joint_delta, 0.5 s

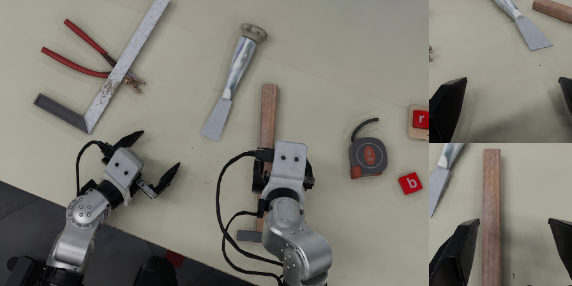R joints -34 3 12 -21 34 81 -37, 345 -17 65, 76 21 -62, 26 -97 -1, 63. L joints 11 20 9 -14 -12 11 -28, 287 192 27, 89 -34 -30, -37 -93 -3, 82. Camera 104 12 941, 25 9 -96, 36 -93 0

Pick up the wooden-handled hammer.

R467509532553530464456499
